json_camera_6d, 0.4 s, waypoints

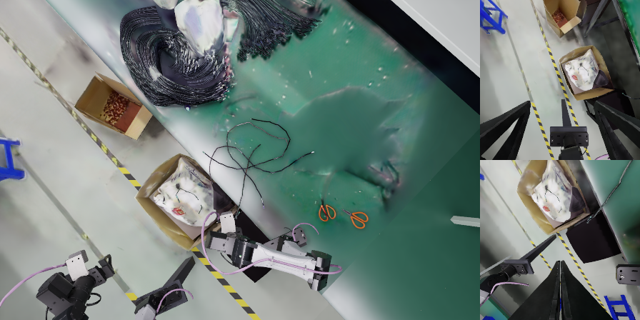R -64 300 1009, -29 10 95, 94 -14 30, 0. L -508 365 894, -17 -29 94, 92 -40 4, 90. Camera 1235, 0 -14 -99
{"right": {"position": [-0.064, 0.300, 1.009], "rotation": [-0.163, -0.985, 0.052, 0.942, -0.140, 0.304], "gripper": 0.000}, "left": {"position": [-0.508, 0.365, 0.894], "rotation": [-0.363, -0.870, -0.332, 0.916, -0.399, 0.043], "gripper": 0.090}}

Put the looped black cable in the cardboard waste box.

{"right": {"position": [-0.033, 0.272, 1.117], "rotation": [0.201, -0.969, 0.141, 0.976, 0.211, 0.057], "gripper": 0.026}, "left": {"position": [-0.508, 0.365, 0.894], "rotation": [-0.363, -0.870, -0.333, 0.916, -0.398, 0.043], "gripper": 0.090}}
